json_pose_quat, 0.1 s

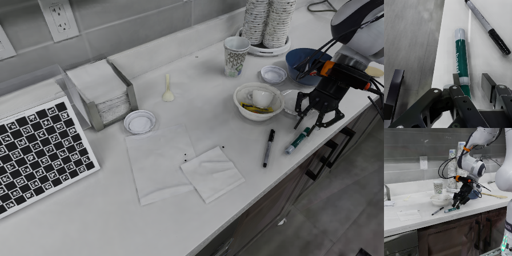R 456 29 23, -7 66 -74, 99 11 0, 35. Camera 268 605 579, 52 -43 -74, -63 -78 1
{"arm": {"position": [0.456, 0.029, 0.023], "rotation": [0.265, -0.624, -0.695, -0.241], "gripper": 0.035}}

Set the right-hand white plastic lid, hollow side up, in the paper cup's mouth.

{"arm": {"position": [0.454, 0.029, 0.023], "rotation": [0.265, -0.626, -0.694, -0.239], "gripper": 0.034}}
